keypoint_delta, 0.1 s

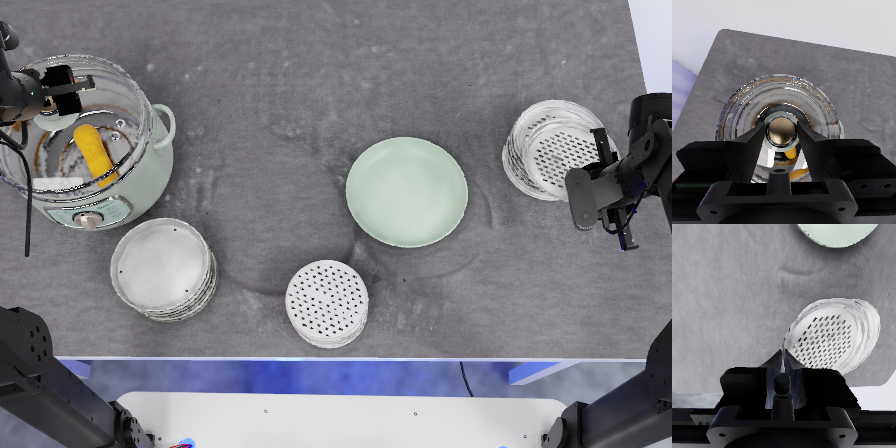R 363 791 354, -4 98 21, -15 -21 97, 3. L -412 662 457, -13 82 56, 98 1 21, 45. Camera 884, -2 93 37, 100 2 0

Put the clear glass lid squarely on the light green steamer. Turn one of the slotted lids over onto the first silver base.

R500500500506508461494492538 L500500500481500496521500505
